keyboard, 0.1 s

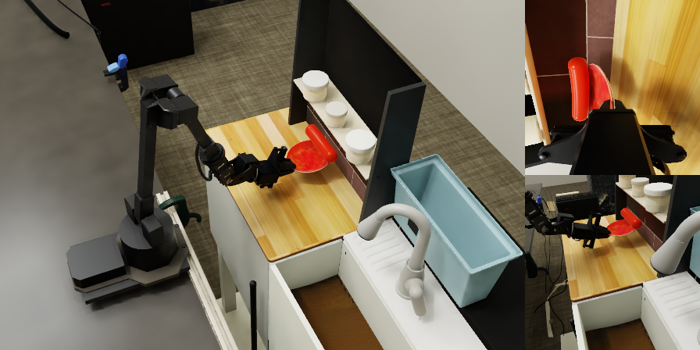R 54 986 978, 79 38 48, -31 92 -22, 5. Camera 1030, 0 72 69, 100 0 0

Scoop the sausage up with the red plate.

> a2 f1 s1 x5
